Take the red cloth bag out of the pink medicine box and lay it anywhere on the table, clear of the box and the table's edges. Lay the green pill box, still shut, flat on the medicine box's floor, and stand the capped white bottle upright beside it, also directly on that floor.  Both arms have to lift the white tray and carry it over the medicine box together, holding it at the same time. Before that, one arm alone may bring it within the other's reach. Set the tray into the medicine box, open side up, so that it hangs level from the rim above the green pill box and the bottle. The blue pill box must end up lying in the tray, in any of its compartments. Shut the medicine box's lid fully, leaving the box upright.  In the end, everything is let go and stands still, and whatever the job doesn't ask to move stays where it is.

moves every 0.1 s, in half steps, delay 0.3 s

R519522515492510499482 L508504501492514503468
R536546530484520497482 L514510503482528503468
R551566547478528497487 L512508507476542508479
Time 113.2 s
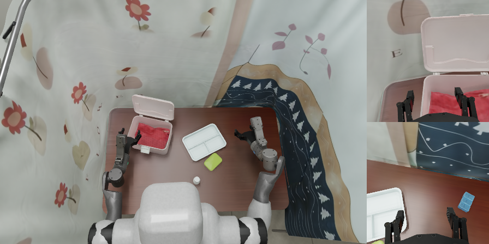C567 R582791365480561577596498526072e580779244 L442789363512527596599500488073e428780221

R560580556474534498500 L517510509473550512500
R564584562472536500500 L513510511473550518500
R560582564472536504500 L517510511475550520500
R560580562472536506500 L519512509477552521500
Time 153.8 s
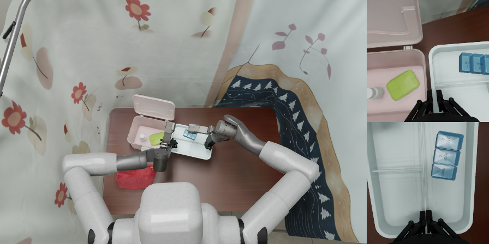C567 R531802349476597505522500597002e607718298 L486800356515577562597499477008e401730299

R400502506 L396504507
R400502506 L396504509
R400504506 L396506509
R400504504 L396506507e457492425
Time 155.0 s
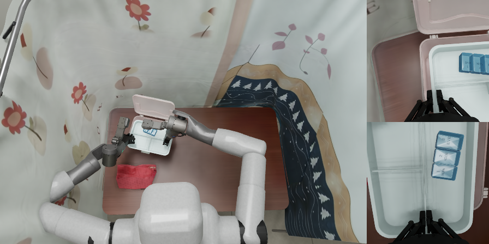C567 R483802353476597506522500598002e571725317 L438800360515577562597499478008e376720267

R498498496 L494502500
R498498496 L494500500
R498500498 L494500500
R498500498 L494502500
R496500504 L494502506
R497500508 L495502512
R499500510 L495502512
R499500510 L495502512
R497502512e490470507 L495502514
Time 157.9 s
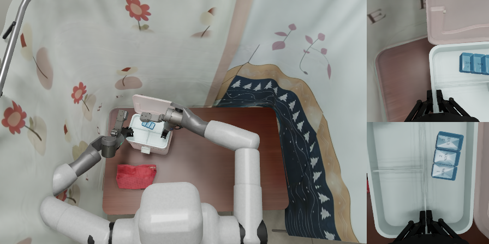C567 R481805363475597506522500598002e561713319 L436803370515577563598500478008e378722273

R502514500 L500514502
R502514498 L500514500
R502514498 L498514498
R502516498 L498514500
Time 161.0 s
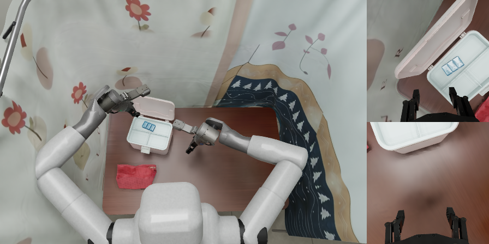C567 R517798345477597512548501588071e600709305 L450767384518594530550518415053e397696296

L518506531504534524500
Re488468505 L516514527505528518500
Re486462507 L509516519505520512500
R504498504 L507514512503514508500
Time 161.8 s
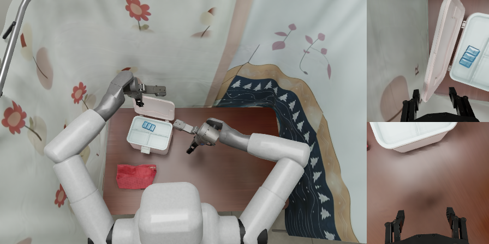C567 R518798346478597512547500588071e599702306 L457765394507595530506530405053e414687305

L496498502
hold
hold
hold
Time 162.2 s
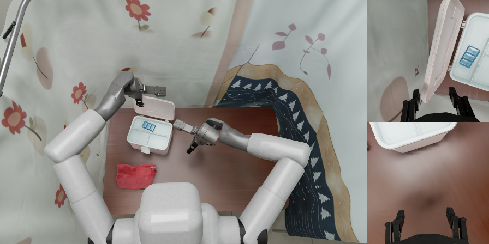C567 R518798346478597512548500588071e598701306 L457765394507595530505530405053e414687305

hold
L501524510
L503548518
L505566514
L505564512498500502500
L499536486
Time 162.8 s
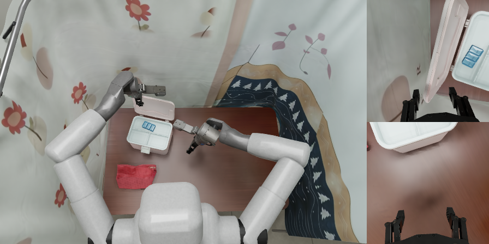C567 R518798346478597512548500588071e598701306 L456769396507595531506531405053e415689306

L498510462
L488494445502500498500
L486496433504500498500e427498459
L483506417506502498500e417510447
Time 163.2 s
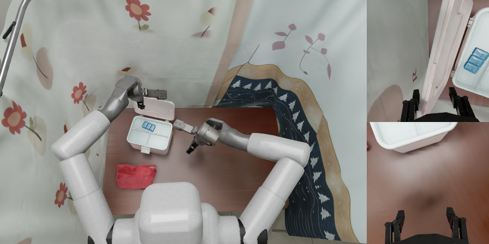C567 R518798346478597512548500588071e598701306 L456776396505595531506531405053e414693307

L486512409508502496500
L484528405508502496500
L484538409510502495500
L485556417508502497500
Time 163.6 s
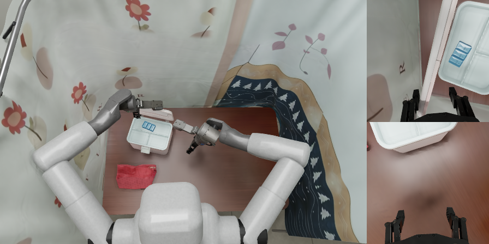C567 R517798346478597512548500588071e598701306 L451777382506593535507535406054e401693299

L485570425506502498500
L490572440504502498500
L495568450502500498500
L498558464502500498500
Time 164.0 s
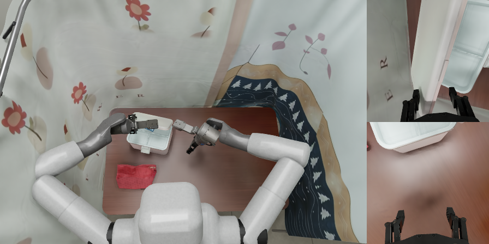C567 R517798346478597512548500588071e598701306 L447784366508590543507542410054e388699288

L498552472
L498540472500502500500
L496534468e487526483
L496512462e482518473
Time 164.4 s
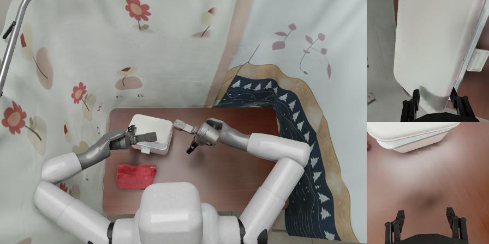C567 R517798346478597512548500588071e598701306 L445798358509589546508545411054e383706283

L495492460
L498454468502500498518
L498428474502500498519
L501434484502500498512
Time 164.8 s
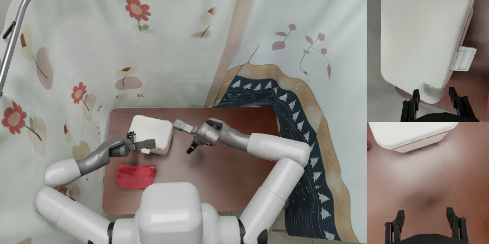C567 R517798346478597512548500588071e598701306 L444801352508589545507545411054e381709279

L502450494
L502474498
L502488500
hold
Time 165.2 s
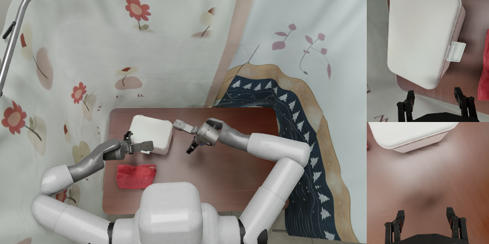C567 R517798346478597512548500588071e598701306 L443790347509589545508545411072e378706272

hold
hold
hold
hold
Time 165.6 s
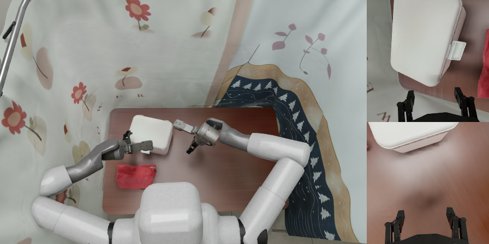C567 R517798346478597512548500588071e598701306 L443788347509588546508545411072e377705271

hold
hold
hold
hold
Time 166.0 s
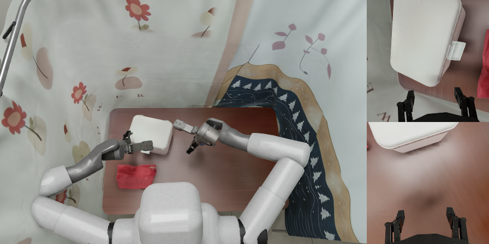C567 R517798346478597512548500588071e598701306 L443788347509588546508545411072e377705271

hold
hold
hold
hold
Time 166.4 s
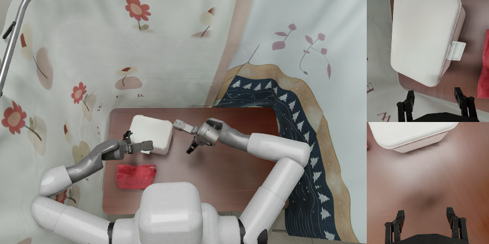C567 R518798346478597512548500588071e598701306 L443788347509588546508545411072e377705271

hold
hold
hold
hold
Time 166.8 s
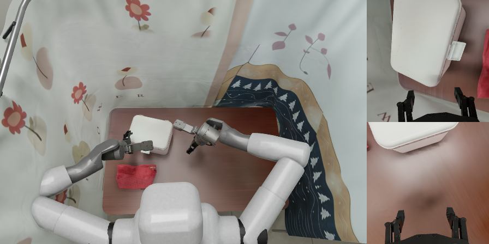C567 R518798346478597512548500588071e598701306 L443788347509588546508545411072e377705271

done
